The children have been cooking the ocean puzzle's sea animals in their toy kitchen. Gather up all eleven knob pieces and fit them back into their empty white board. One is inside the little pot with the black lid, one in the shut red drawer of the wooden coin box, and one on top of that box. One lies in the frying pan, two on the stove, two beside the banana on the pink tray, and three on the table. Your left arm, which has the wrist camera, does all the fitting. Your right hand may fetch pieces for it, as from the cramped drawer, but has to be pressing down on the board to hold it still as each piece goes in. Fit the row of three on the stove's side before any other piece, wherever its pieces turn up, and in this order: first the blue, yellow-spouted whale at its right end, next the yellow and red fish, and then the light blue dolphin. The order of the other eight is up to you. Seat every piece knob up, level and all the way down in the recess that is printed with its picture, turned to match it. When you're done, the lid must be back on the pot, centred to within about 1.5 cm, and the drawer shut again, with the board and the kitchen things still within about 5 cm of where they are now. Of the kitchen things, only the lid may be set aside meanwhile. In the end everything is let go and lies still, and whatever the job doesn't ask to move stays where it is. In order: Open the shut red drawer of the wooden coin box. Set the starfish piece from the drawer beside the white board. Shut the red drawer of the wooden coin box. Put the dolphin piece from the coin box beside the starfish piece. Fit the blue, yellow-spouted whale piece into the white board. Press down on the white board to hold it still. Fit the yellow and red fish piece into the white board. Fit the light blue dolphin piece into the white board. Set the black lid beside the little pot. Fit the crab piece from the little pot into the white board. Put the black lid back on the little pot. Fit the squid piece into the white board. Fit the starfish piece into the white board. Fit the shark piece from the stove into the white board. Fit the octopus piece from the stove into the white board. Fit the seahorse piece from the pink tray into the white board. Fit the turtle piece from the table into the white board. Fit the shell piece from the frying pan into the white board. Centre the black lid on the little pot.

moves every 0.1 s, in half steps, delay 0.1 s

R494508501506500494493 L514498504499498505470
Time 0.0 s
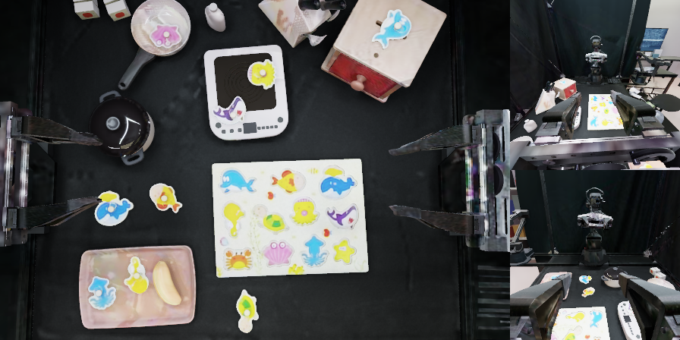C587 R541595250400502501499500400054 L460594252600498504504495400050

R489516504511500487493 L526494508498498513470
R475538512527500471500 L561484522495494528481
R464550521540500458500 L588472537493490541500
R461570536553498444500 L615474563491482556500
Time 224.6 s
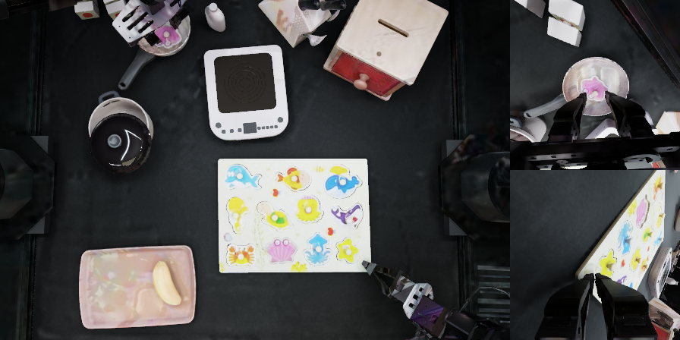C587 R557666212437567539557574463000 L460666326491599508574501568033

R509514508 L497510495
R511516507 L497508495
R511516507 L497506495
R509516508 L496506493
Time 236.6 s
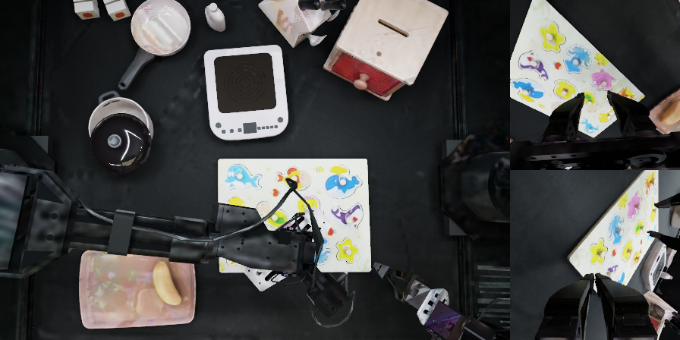C587 R562656212440569540559573464000 L522656228510599489423501436042

R526452481 L550460603497530499500
R519466485 L542466589497526499500
R509482492 L534480566497520499500
R504490495 L526490552498514501500
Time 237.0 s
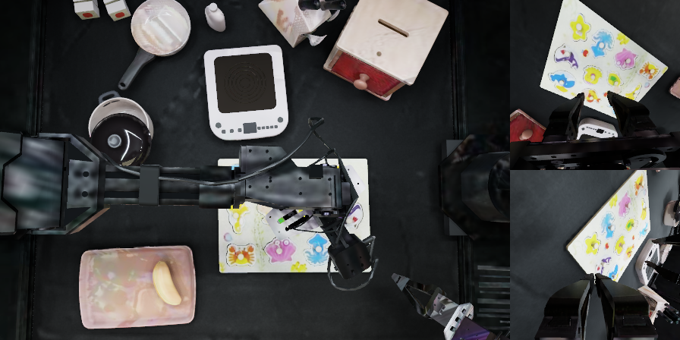C587 R565650210440569540558573464000 L529651243508599487413501451042

R501494495 L516504532500508500500
R501496495 L512508521
R501494495 L507506512
R500494496 L503500510
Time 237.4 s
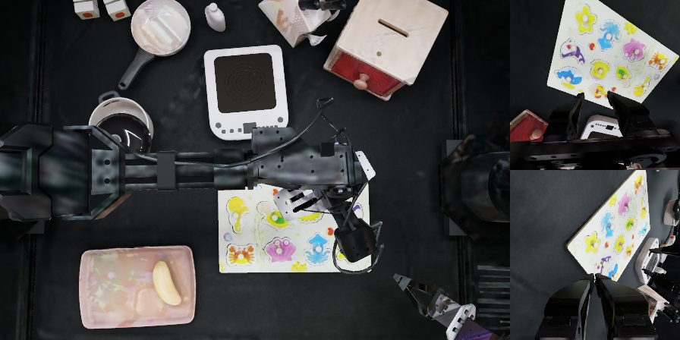C587 R566650210440569540558572463000 L531652247507599487411500454042

R500496496 L503496510
L503496510
L502496511
L502496511
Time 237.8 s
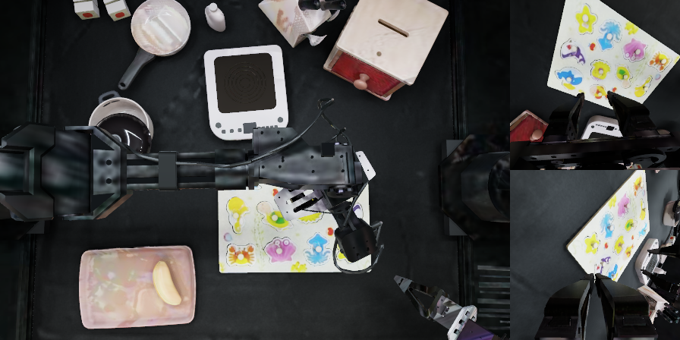C587 R566649209440569540559572463000 L531652247507599487411500454042

L502496508
L501498506
hold
hold
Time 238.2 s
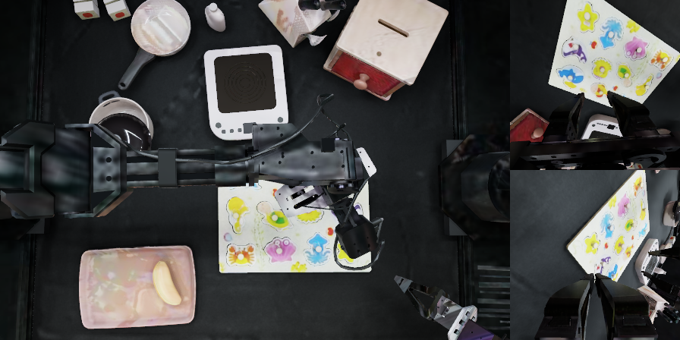C587 R566649209440569540559572463000 L531652248508599487411501454042

hold
R500500500500500500540
R500500500500500500540
R500500500500500500532
R500500500500500500513
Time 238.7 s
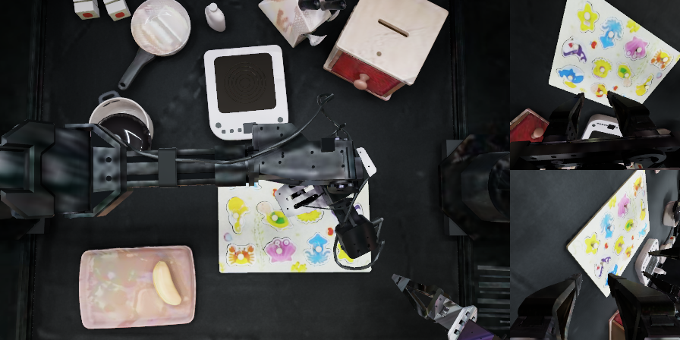C587 R566649209440569540559572463039 L531652248508599487411501454042

hold
hold
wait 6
L491492501498496501505
L483484503500492500505
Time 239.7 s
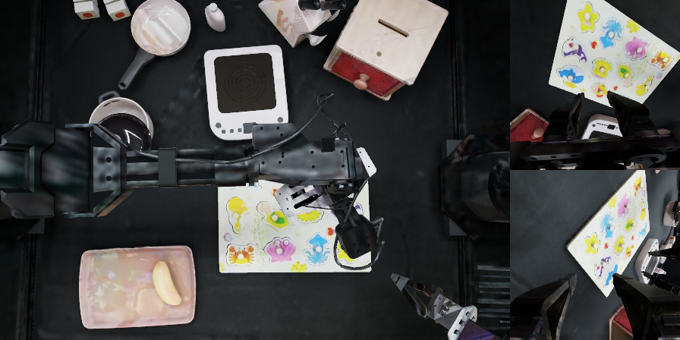C587 R566649209440569540559572463042 L531653248507599486411500454044

L454472513502480499500
L429456520502470496500
L396452532503454494500
L372458539506442494500
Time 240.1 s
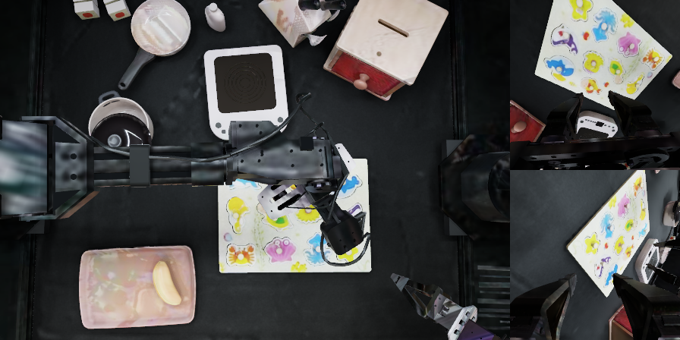C587 R566649209440569540559572463042 L519650250507599488420499440046

L358464543506432494500
L355470540504430495500
L355474540503428494500
L353478541503426494500
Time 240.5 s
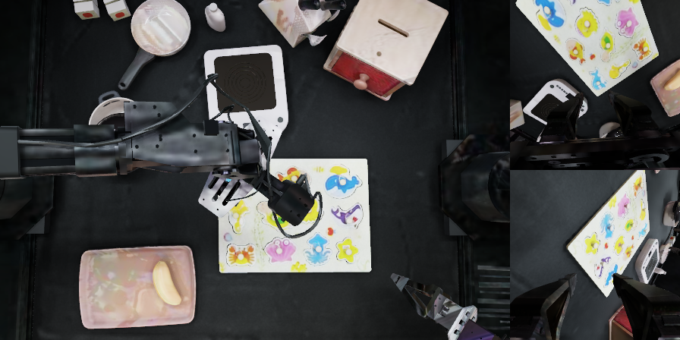C587 R566649209440569540559572463042 L495645256514599494453502412046

L353482541502426492500
L352484539502428492500
L354490538500432493500
L355494537500436493500
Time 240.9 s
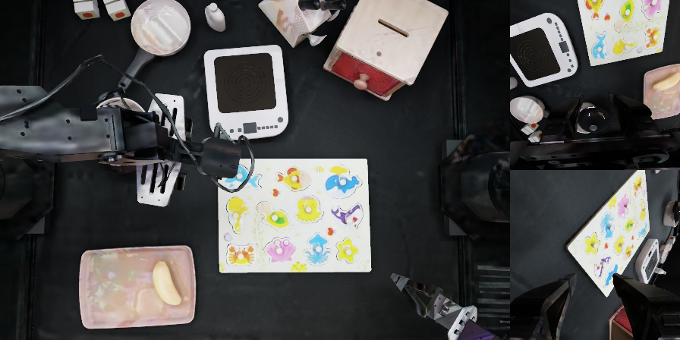C587 R566649209440569540559572463042 L469641262520598502496502400046

L372498535499444494500
L385502532500454496500
L410508524498466497500
L428514519499474498500
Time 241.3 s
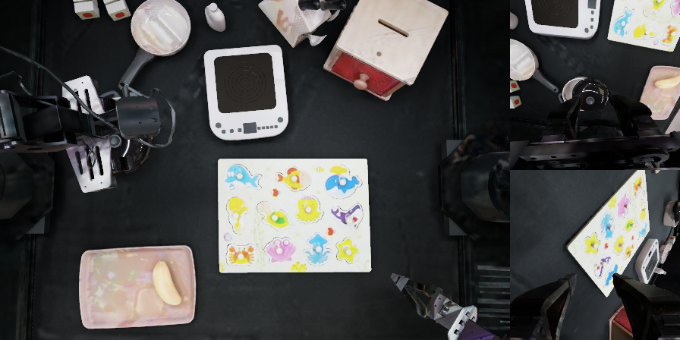C587 R566649209440569540559572463042 L449639268525597507526501403046

L453522511499484503500
L472526507499490503500
L486524504499496505500
L493516504
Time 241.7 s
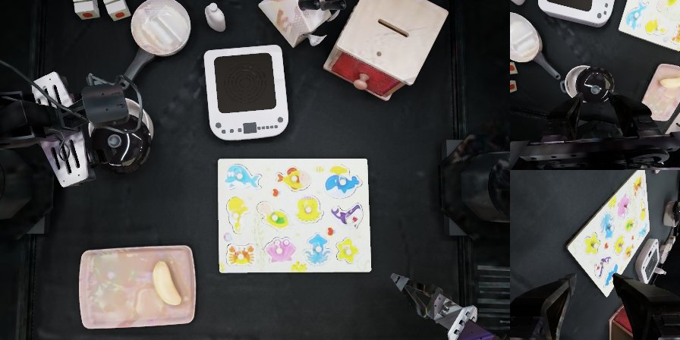C587 R566649209440569540559572463042 L444641269525596508532500405046

L495512503
L495512503
L497512502
L497512502
L497512502
L497508502
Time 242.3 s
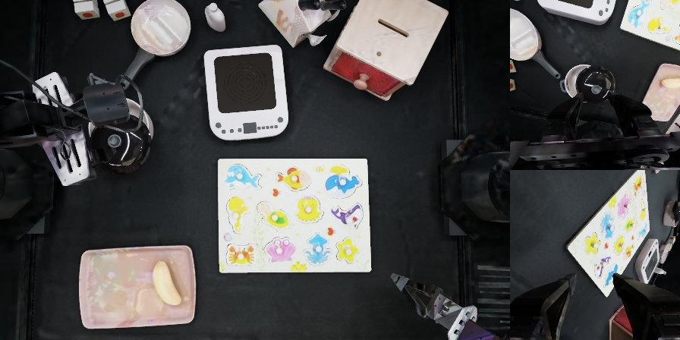C587 R566649209440569540559572463042 L443642269523597508533500405046

L498504501
hold
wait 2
L499510498
L497520495501498497500
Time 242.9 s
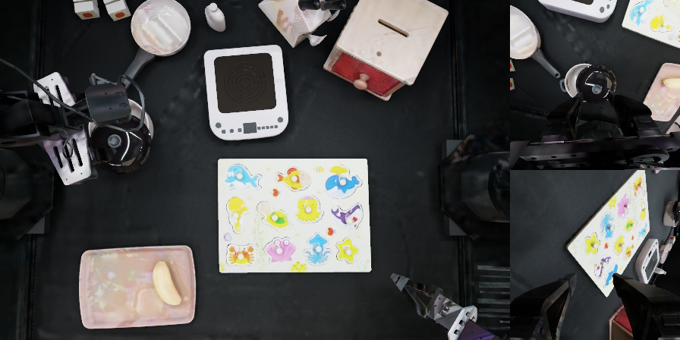C587 R566649209440569540559572463042 L443643269523597508533500406046

L496530493
L499532494
L501532495
L504528495
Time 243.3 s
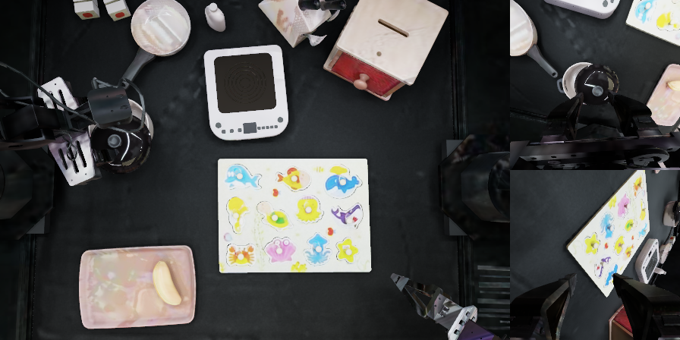C587 R566649209440569540559572463042 L442648269524597509535500406046

L504524495
L504518495
L504512495
L503508494
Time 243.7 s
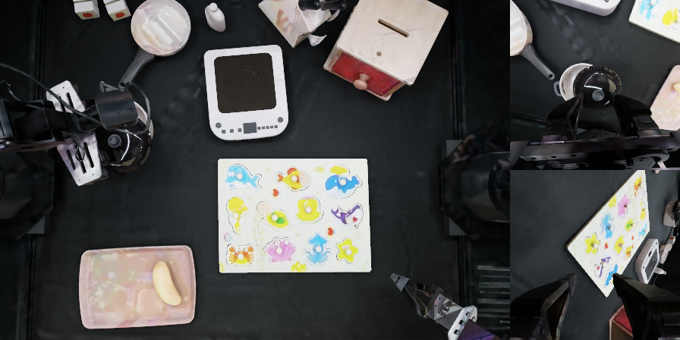C587 R566649209440569540559572463042 L443651270524597509535500406046

L503504494
L501502495
L501502495
L501502495
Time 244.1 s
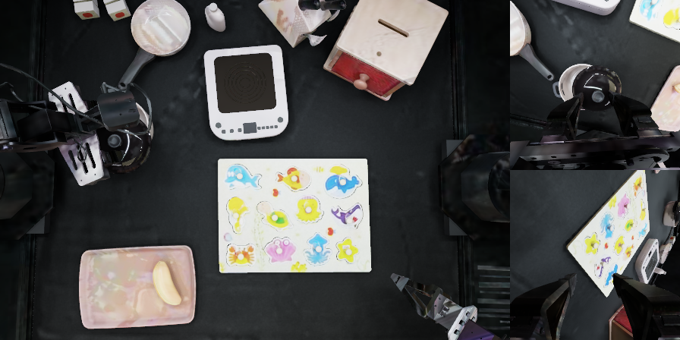C587 R566649209440569540559572463042 L443652270524597509535500406046

L501500495
hold
hold
hold
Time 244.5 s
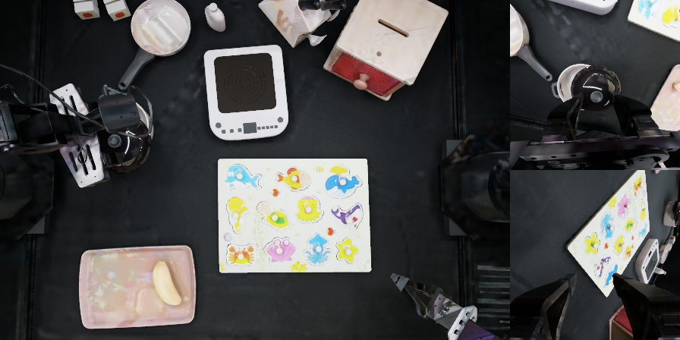C587 R566649209440569540559572463042 L443652269524597509534500406046

hold
L500498500500500500460
L498500501500500500460
L501498502500500500467
L501498502500500500479
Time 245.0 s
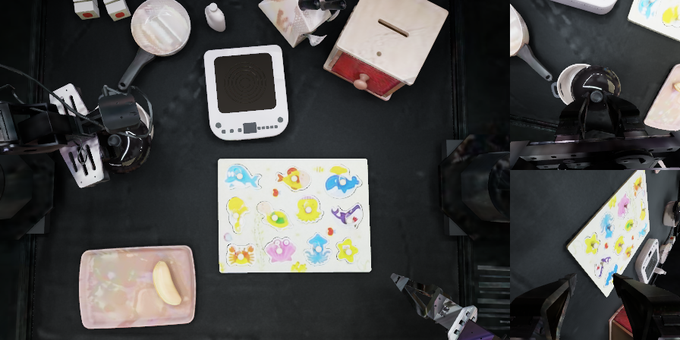C587 R566649209440569540559572463042 L443652269524597509534500406022

L500500500500500500479
L500500500500500500479
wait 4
L500498500
L501496502
L501492502
L501488502
L501480513
L502476524
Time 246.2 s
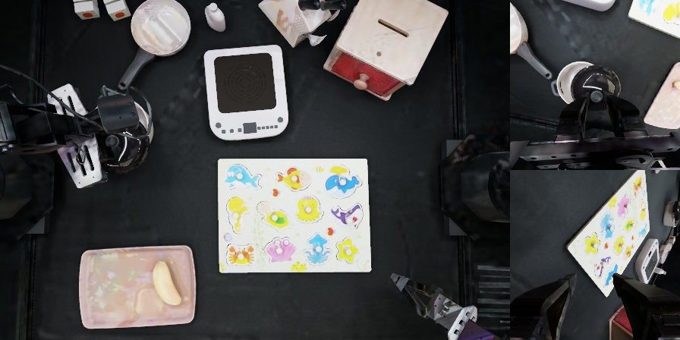C587 R566649209440569540559572463042 L442651269522597508533500406022

L501480538
L500488544
L501498538
L504506528
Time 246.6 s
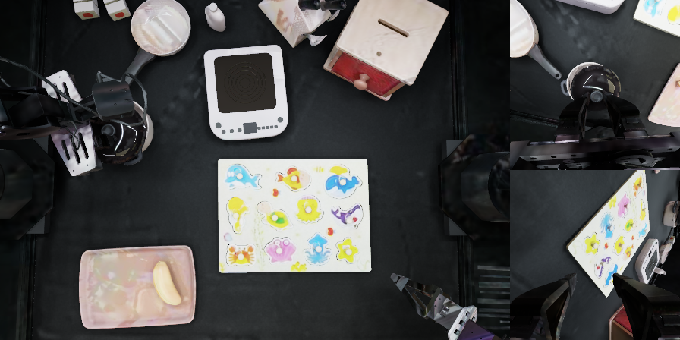C587 R566649209440569540559572463042 L441650275522597508533501406022

L507506517
L506506510
L504508507
L503508505
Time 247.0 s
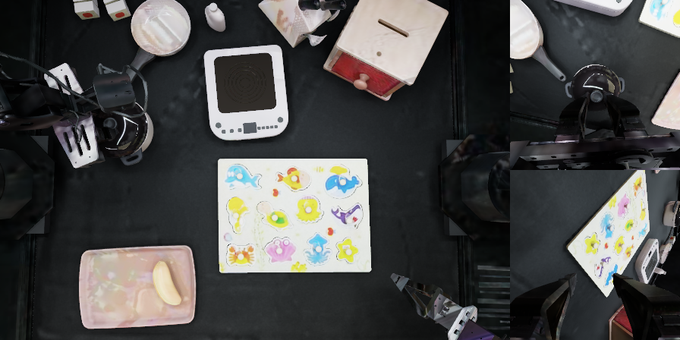C587 R566649209440569540559572463042 L442651276523597509533501406022

L499508503
L499508503
L498508501
L498508501
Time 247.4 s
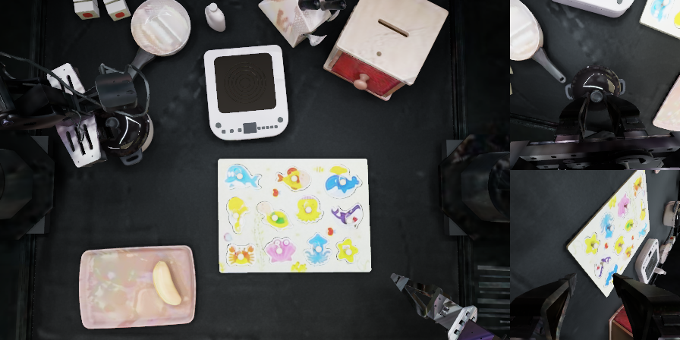C587 R566649209440569540559572463042 L442652277524597509533501406022

L497508502
L497506502
L497506502
L496506500
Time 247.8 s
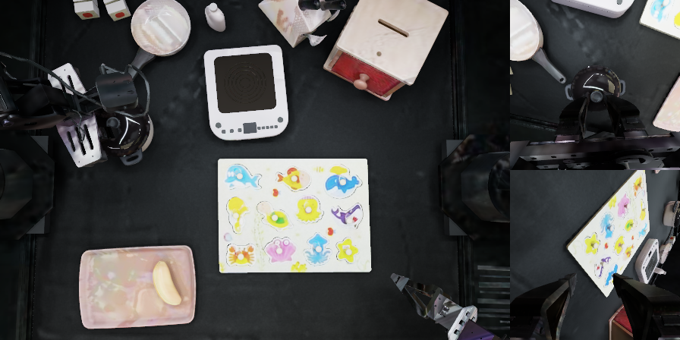C587 R566649209440569540559572463042 L442652277524597509533501406022

L497506502
L497504502
L496504500
L496504498
L496504498
L496504498498500501526
L497504499498500501526
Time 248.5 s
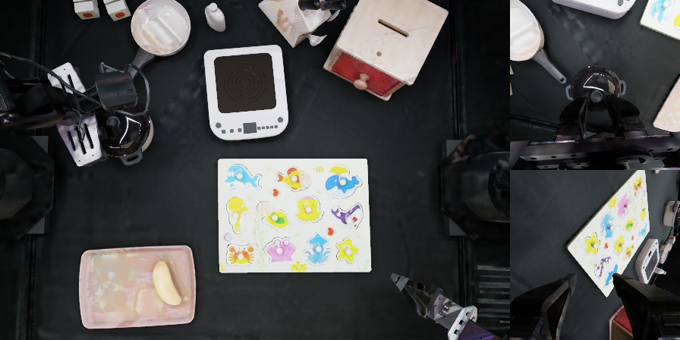C587 R566649209440569540559572463042 L442652277524597509534500406025

L497504499498500501521
hold
hold
hold
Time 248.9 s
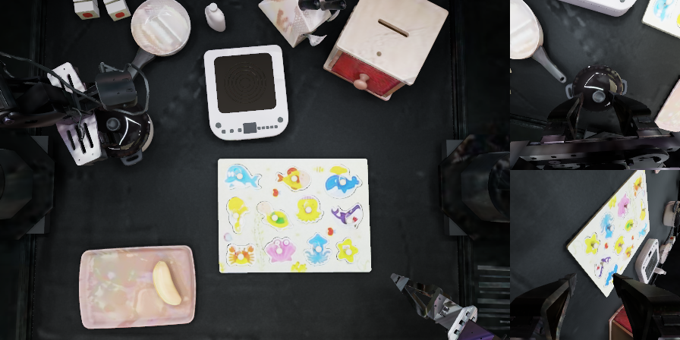C587 R566649209440569540559572463042 L442653277524597508534500406046

hold
L499498498
L499496498
L500490500
L500482500
L504460502
L507440505
L511426507504498495500
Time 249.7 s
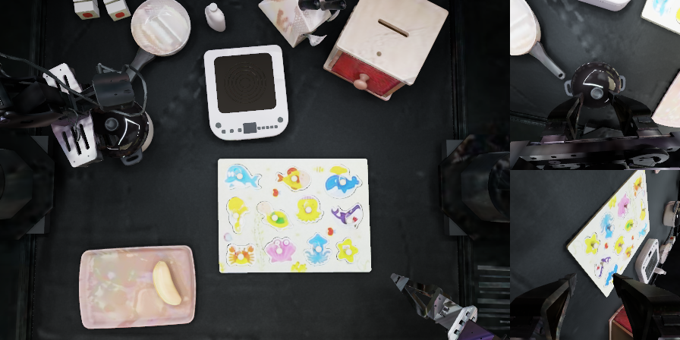C587 R566649209440569540559572463042 L440649276521597507534499406046

L513424506504498495500
L511432507504498495500
L513440506504500495500
L511452507503500494500
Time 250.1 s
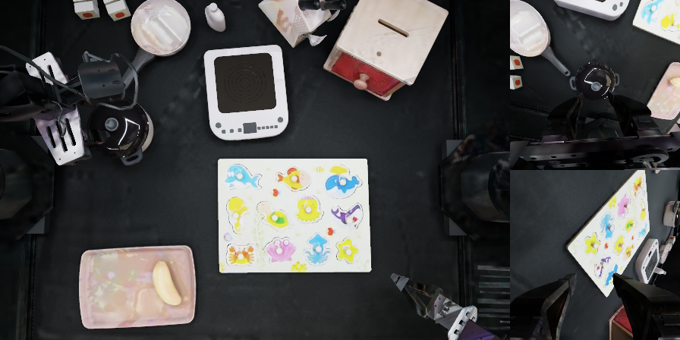C587 R566649209440569540559572463042 L440640276521597507534500406046

L512462505503500494500
L510472506503498494500
L511478507504498495500
L511482507504498495500
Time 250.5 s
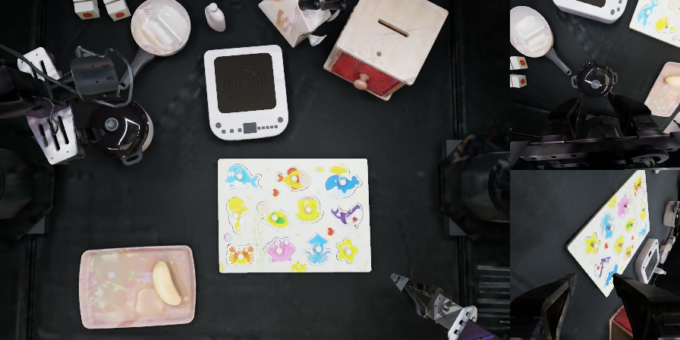C587 R566649209440569540559572463042 L440637276521597507534500406046

L513482506503498494500
L512484505
L512484505
L509486504
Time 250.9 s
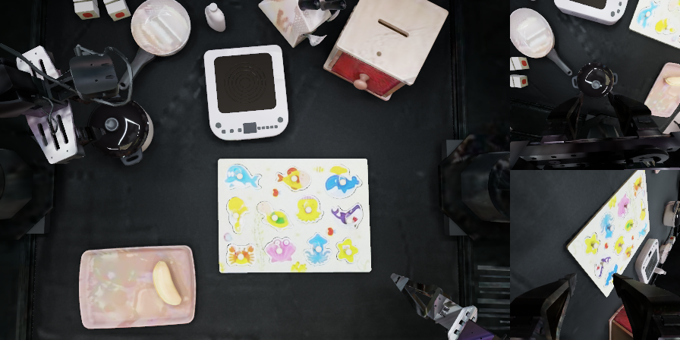C587 R566649209440569540559572463042 L441636276523597508534500406046

L506490503
L504494502
hold
hold
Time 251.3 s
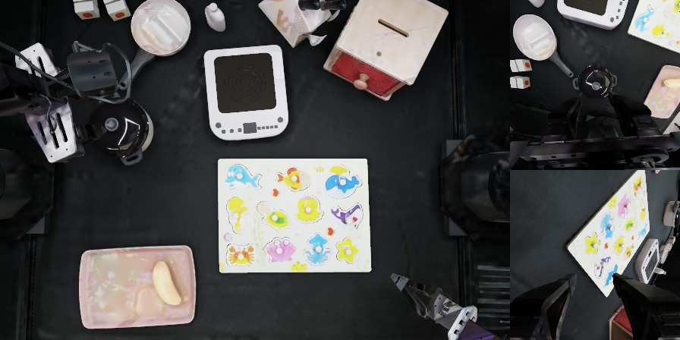C587 R566649209440569540559572463042 L442635277524597509534500406046

hold
hold
hold
hold
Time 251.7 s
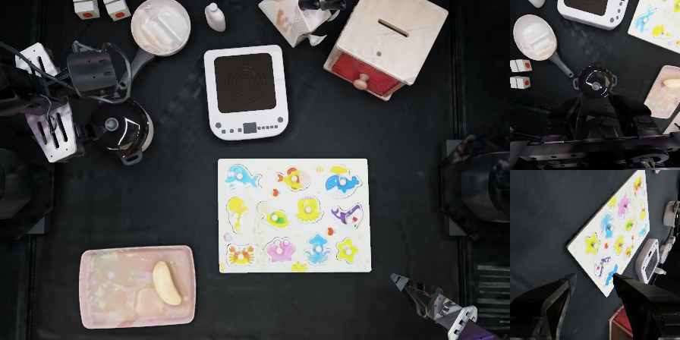C587 R566649209440569540559572463042 L442635277524597509534500406046

hold
hold
hold
hold
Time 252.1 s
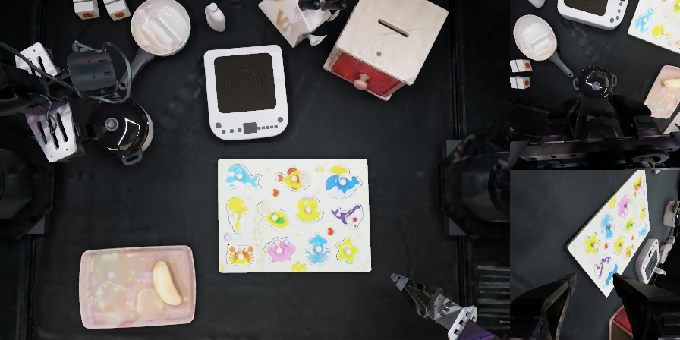C587 R566649209440569540559572463042 L442635277524597509534500406046

hold
hold
hold
hold
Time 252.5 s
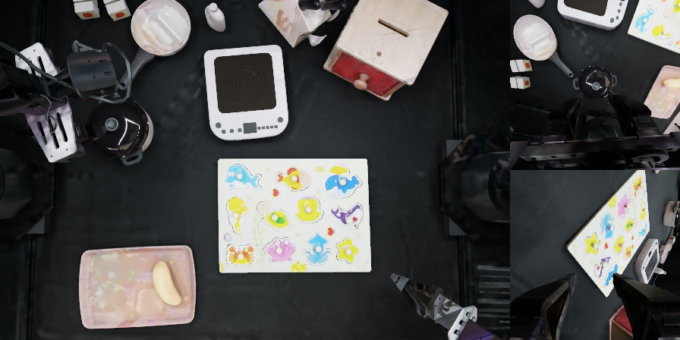C587 R566649209440569540559572463042 L442635277524597509534500406046

done
